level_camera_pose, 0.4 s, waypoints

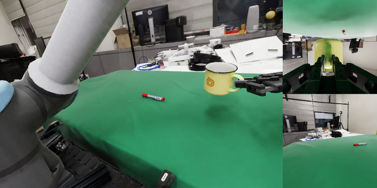R 268 199 430, -52 20 83, -85 0 -53, 15. Camera 314, -7 39 92, 99 17 0
R567550357448520583415500447015

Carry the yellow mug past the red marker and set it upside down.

R567547357449516584424538447000
